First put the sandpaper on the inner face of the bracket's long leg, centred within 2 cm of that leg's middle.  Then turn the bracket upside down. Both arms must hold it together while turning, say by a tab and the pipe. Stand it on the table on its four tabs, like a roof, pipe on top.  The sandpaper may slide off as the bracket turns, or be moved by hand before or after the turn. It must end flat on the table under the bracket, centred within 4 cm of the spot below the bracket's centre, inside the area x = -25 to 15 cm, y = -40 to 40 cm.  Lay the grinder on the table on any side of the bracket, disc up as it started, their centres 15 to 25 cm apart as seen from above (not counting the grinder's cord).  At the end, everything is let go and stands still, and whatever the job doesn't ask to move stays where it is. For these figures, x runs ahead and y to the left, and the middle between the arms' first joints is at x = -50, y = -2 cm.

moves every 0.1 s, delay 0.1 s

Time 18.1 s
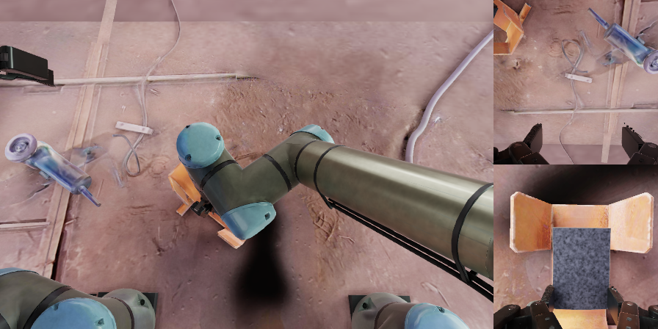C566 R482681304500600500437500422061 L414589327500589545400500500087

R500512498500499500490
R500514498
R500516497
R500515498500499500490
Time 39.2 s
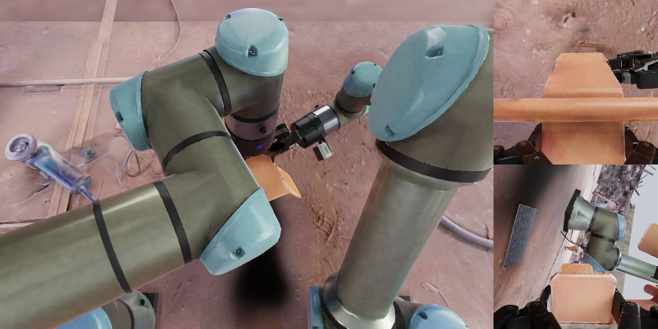C566 R506665327414508450512407465063 L502635307500600500594500533081

R498502507515498501490 L499512493509505503490
R498503506514498501490 L499512494509505502490
R499503504513498501490 L500512494507504502490
R499504503512498501490 L500512493507503502490
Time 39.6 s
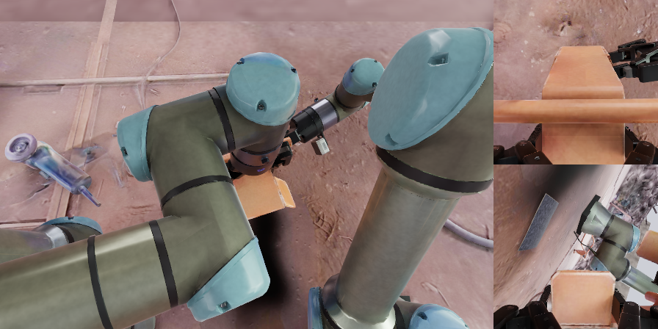C566 R505666329415515450515415449063 L502640304497599510596500528081

R500504502511498500490 L501512493507502502490
R499504502511498500490 L500512494507502501490
R499504503511499500490 L500513494506502501490
R499504503511499500490 L500513495506502501490
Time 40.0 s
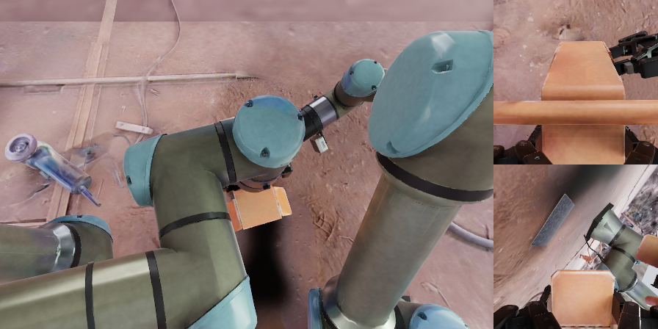C566 R505667330416522450516423438063 L502645302495598518597500525081

R499505503510499500490 L501513495506502501490
R499504503510499500490 L500513495506502501490
R499505502510499500490 L501513496506502501490
R499505503510499500490 L501513496506502501490
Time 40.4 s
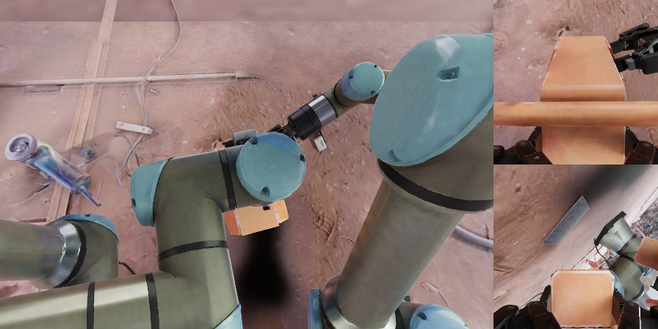C566 R505669331417528452517431430063 L501650300493596526597500523081

R499505503509499500490 L501513497506501501490
R499505503509499500490 L501513497505501501490
R500505503509499500490 L501513497505501501490
R499506503509500499490 L500514497505502501490
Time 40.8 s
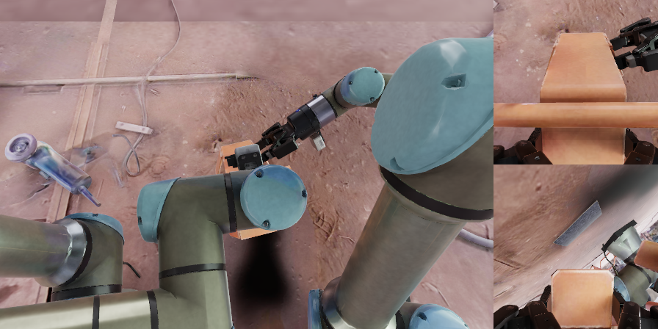C566 R505671332417533455518439423063 L501655299492594532597501522081

R499506503509500499490 L500514498505502501490
R499506503509500499490 L500514498505501500490
R499506503508499500490 L501514499505501500490
R499506503508500500490 L501514498505501500490
